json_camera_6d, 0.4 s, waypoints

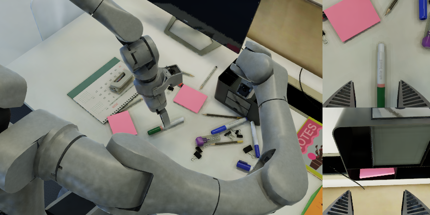R 354 -113 1184, 42 -1 91, -75 -56 34, 81. L 0 26 1200, 15 49 86, 46 73 -50, 70. Camera 1074, 1 -57 -82
{"right": {"position": [0.354, -0.113, 1.184], "rotation": [-0.505, 0.827, 0.247, -0.753, -0.562, 0.341], "gripper": 0.081}, "left": {"position": [0.000, 0.026, 1.200], "rotation": [0.872, -0.475, 0.114, 0.465, 0.733, -0.496], "gripper": 0.070}}

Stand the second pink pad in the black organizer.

{"right": {"position": [0.266, -0.089, 1.179], "rotation": [-0.791, 0.612, -0.002, -0.599, -0.773, 0.209], "gripper": 0.081}, "left": {"position": [-0.114, -0.059, 1.243], "rotation": [0.702, -0.699, 0.135, 0.684, 0.610, -0.401], "gripper": 0.072}}
